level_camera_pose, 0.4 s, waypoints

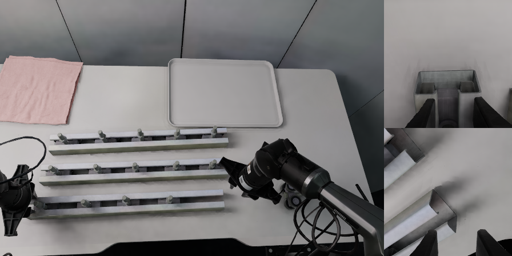R 187 729 172, -9 100 -4, 83 5 -56, 29. L -352 789 133, 0 100 0, -6 0 100, 29. Camera 843, 8 90 42, 100 -9 0
R547682293491600496583505444029 L412697283500600500494500600029

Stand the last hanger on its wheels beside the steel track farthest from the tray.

R565685291477597493562509422030 L412699282501600498494502600030
